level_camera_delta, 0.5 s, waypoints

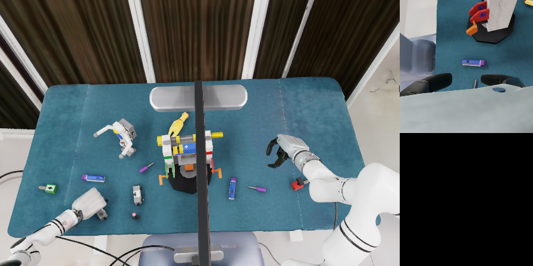R 224 981 451, -64 76 -11, 2 16 99, 39, tips -11 95 124, -26 125 149, -24 69 86, -40 74 74, -55 78 62. L -410 1224 364, -16 97 19, 77 0 63, 36, tips -12 93 123, 3 126 151, 10 72 83, 28 75 80, 45 79 71. Camera 1238, -1 87 49, 100 1 0

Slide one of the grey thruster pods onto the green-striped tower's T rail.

R500500500500500500506t500500500i500499500 L496498500501500500464
